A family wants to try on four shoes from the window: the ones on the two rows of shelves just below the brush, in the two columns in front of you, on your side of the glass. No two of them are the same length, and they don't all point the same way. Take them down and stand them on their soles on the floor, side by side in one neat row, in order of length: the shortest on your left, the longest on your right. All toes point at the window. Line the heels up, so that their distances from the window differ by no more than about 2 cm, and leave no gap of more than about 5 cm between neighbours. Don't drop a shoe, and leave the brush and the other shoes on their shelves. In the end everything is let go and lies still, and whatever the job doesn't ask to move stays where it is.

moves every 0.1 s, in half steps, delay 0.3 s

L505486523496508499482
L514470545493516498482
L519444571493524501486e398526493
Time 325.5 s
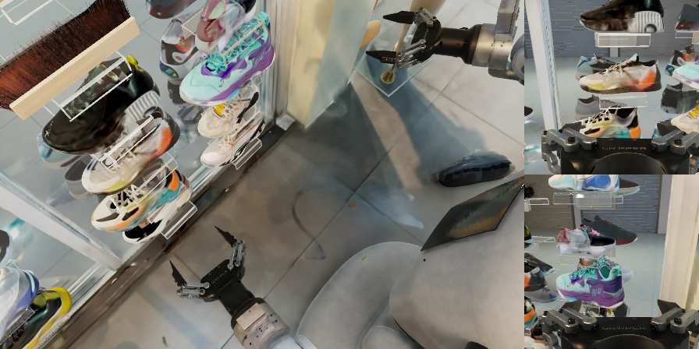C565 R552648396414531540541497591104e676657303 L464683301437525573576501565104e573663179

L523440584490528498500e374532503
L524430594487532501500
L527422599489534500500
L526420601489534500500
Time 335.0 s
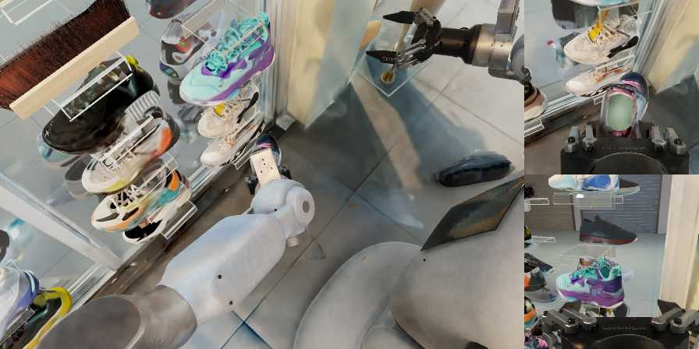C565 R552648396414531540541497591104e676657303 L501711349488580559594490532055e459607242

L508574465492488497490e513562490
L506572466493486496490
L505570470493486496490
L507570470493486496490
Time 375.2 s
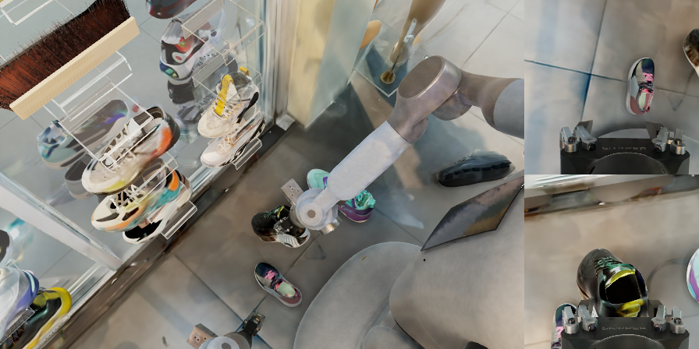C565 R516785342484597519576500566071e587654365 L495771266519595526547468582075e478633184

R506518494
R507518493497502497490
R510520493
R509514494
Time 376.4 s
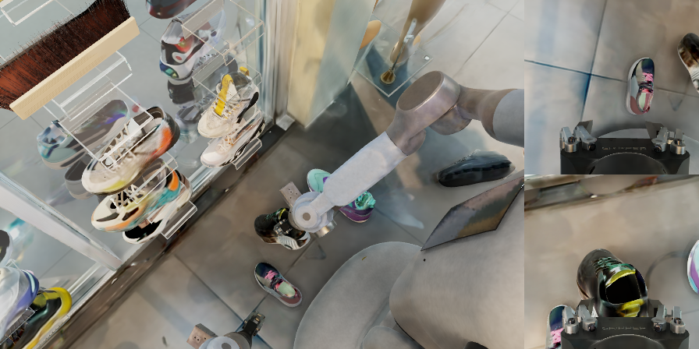C565 R517791342488598518578498562071e587659361 L495771266519595526547468582075e478633184

hold
hold
hold
R517526497500512494490
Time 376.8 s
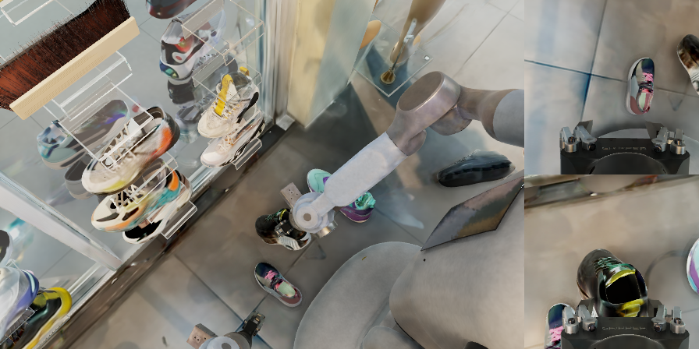C565 R518792342488598518578498563071e588660360 L495771266519595526547468582075e478633184

R531552495499524490490
R530546493497520491490
R527534479500508497490
R526530461
R532534438e522532462
R535538441e523534458
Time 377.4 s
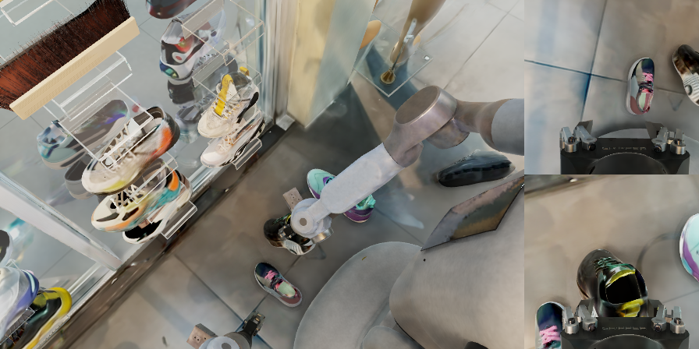C565 R522799340495598518584495554071e587663355 L495771266519595526547468582075e478633184

R536540442
R535538447
R523524466
R519522473
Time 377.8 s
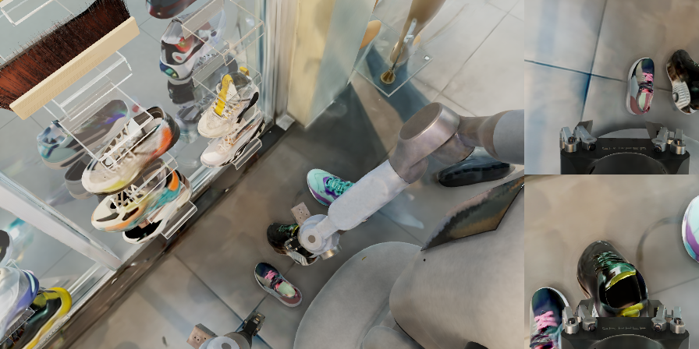C565 R527805333494598519584495553071e590669349 L495771266519595526547468582075e478633184

R516524476
R517524475e513518470
R514518480e514516475
R513516482
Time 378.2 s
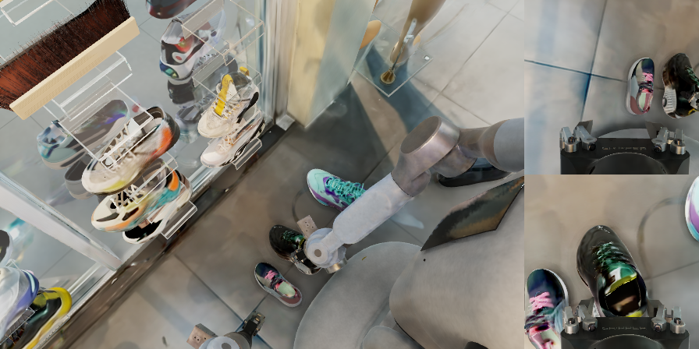C565 R532810326494598518585495553071e591672343 L495771266519595526547468582075e478633184

R511514486
R511512486
R511512486
R511512486
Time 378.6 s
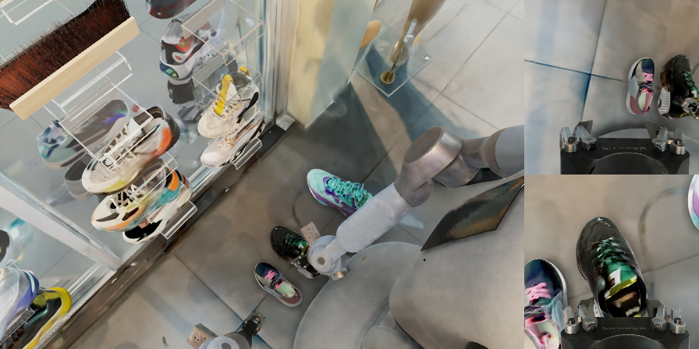C565 R534814322494598518584495553070e593675338 L495771266519595526547468582075e478633184

R510512487
R509508492
R506504494
R504502496
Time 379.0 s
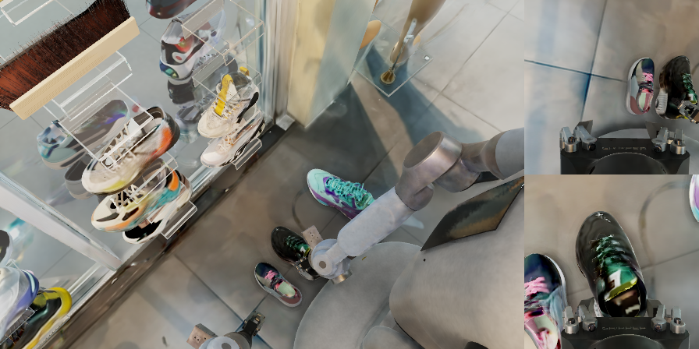C565 R535816320494598518585495553070e593675337 L495771266519595526547468582075e478633184

R504502496
R504502496
R504502496
hold
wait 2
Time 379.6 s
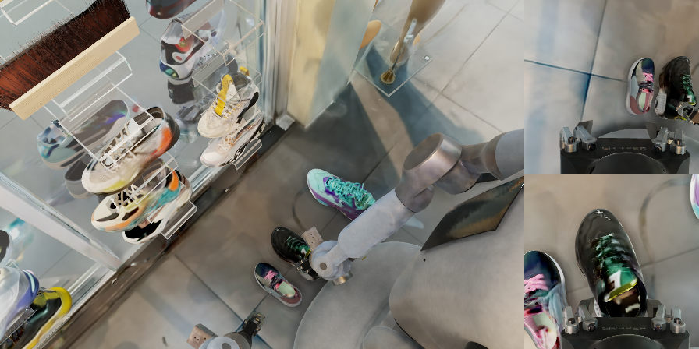C565 R536817320494598518584495553070e593676336 L495771266519595526547468582075e478633184

hold
R500500500499500499522
R500500500499500499522
R497498503500500500520
R494498503501500501507
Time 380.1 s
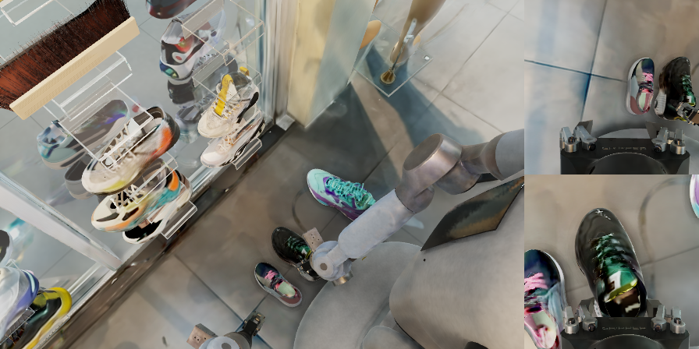C565 R536817319495598518584495553070e593676336 L495771266519595526547468582075e478633184

R497498503
hold
hold
hold
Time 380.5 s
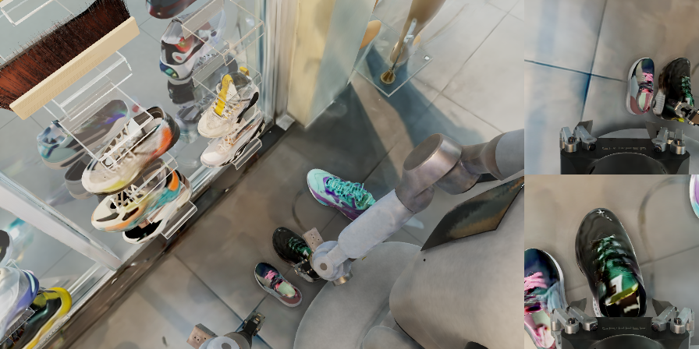C565 R536817319495598518584495553091e593676336 L495771266519595526547468582075e478633184

R496472504
R494442506
R486414508
R482400504499496504500
R479392521500484506460e542468571
